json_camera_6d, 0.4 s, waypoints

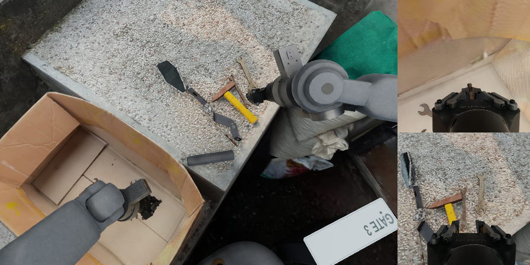R 152 -108 789, -21 -9 97, 92 -35 17, 32. L -132 225 905, 30 20 93, 50 80 -34, 9. Camera 993, 0 -37 -93
{"right": {"position": [0.152, -0.108, 0.789], "rotation": [-0.322, -0.933, -0.159, 0.923, -0.347, 0.166], "gripper": 0.032}, "left": {"position": [-0.132, 0.225, 0.905], "rotation": [0.812, -0.568, -0.137, 0.501, 0.797, -0.336], "gripper": 0.009}}

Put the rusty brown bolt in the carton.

{"right": {"position": [0.144, -0.111, 0.803], "rotation": [-0.374, -0.923, -0.088, 0.911, -0.383, 0.153], "gripper": 0.031}, "left": {"position": [-0.135, 0.236, 0.938], "rotation": [0.812, -0.567, -0.136, 0.505, 0.801, -0.321], "gripper": 0.000}}
